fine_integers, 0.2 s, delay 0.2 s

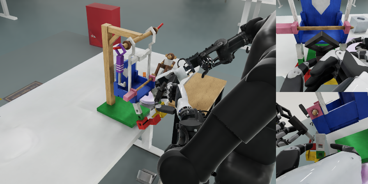R 408 -54 110, -3 99 -15, 92 -3 -40, 38, tips -3 100 204, -6 161 210, -16 119 142, -33 122 143, -50 129 144. L 358 24 134, 91 -2 -41, -3 -100 -1, 19, tips 40 112 198, 44 155 201, 41 120 137, 59 124 134, 77 131 132. Camera -9 727 686, 46 -70 -55, -83 -55 1
40823,-5412,10953,-14856,-10062,-8195,3821,-314,10018,20390,-579,16105,21043,-1556,11888,14237,-3260,12150,14262,-5037,12924,14411,35786,2381,13428,26296,-493,17011,1941,4031,11164,19794,4385,15511,20114,4138,12014,13653,5852,12350,13412,7656,13097,13197

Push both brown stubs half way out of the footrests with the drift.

40567,-4154,10581,-14854,-10060,-8051,0,-344,10846,20252,-610,15309,20739,-1556,11888,14237,-3259,12151,14256,-5037,12924,14410,35875,2451,13488,26316,-393,16940,0,4031,11139,19801,4386,15517,20116,4138,12014,13653,5852,12350,13412,7656,13096,13197
